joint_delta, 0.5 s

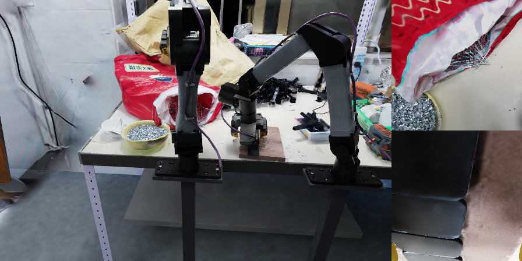R joints 59 109 65 -43 22 -118, 228 24 26, 34 -15 -93, 10 99 -12, 75. L joints 12 77 96 -83 5 11, 275 273 313, 46 1 -89, 0 -100 -1, 93. Camera -678 155 521, 88 7 -47, 8 -100 0

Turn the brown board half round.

R495467533421474568505
